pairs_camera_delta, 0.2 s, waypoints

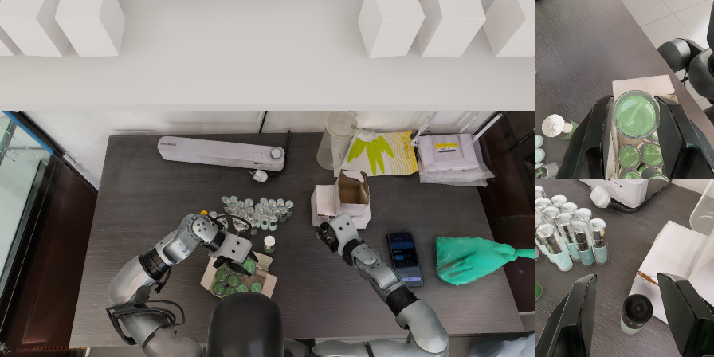R 153 120 925, -47 -44 77, 85 -48 24, 41. L -40 209 827, 67 61 41, -47 79 -40, 29. Camera 1038, 1 -42 -91

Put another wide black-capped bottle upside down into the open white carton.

R: position x=+7 y=-3 z=+6 rotation rx=-0.5 ry=+0.8 rz=+0.6 grip=+1 | L: position x=+0 y=-1 z=+2 rotation rx=+1.5 ry=-0.1 rz=+0.1 grip=-29
